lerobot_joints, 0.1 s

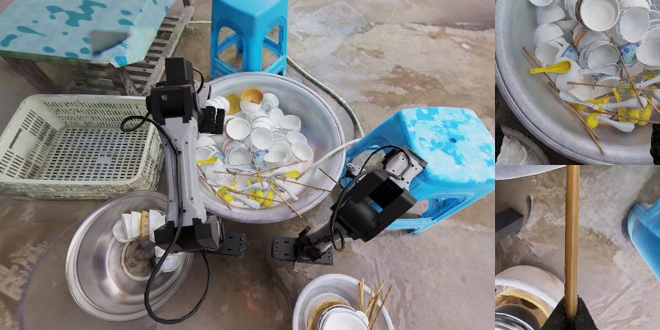R joints -46 94 67 -72 0 -77, 169 -325 337, -12 13 -98, 49 -85 -18, 5. L joints 12 77 100 -84 7 10, 276 194 568, 48 -1 -88, 0 -100 2, 94. Camera -115 41 1101, 45 2 -89, 8 -100 2
{"right_j1.pos": -45.6, "right_j2.pos": 94.4, "right_j3.pos": 66.7, "right_j4.pos": -72.4, "right_j5.pos": -0.1, "right_j6.pos": -76.8, "right_grip.pos": 5, "left_j1.pos": 12.3, "left_j2.pos": 76.9, "left_j3.pos": 99.7, "left_j4.pos": -84.3, "left_j5.pos": 6.8, "left_j6.pos": 9.6, "left_grip.pos": 100}

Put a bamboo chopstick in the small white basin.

{"right_j1.pos": -53.1, "right_j2.pos": 88.5, "right_j3.pos": 64.9, "right_j4.pos": -77.3, "right_j5.pos": 2.6, "right_j6.pos": -70.8, "right_grip.pos": 0, "left_j1.pos": 12.3, "left_j2.pos": 76.9, "left_j3.pos": 99.7, "left_j4.pos": -84.3, "left_j5.pos": 6.8, "left_j6.pos": 9.6, "left_grip.pos": 100}
